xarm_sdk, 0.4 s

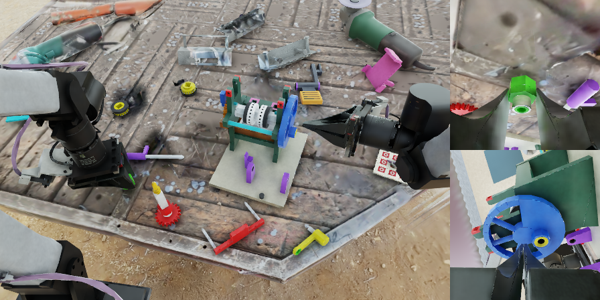R 350 -65 103, 38 92 -11, -37 4 -93, 0. L 237 298 23, 0 1 -100, 93 36 0, 28. Camera -82 1 558, 61 15 -78, 15 -99 -8
right.set_servo_cartesian([349.8, -65.0, 102.9, -96.8, 20.5, -24.7])
right.set_gripper_position(0)
left.set_servo_cartesian([237.4, 298.2, 22.5, -179.9, -0.5, 111.3])
left.set_gripper_position(276)

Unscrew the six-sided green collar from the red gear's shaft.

right.set_servo_cartesian([349.8, -65.0, 102.9, -96.9, 20.6, -24.7])
left.set_servo_cartesian([238.1, 298.3, 15.2, -180.0, -0.5, 111.3])
left.set_gripper_position(0)
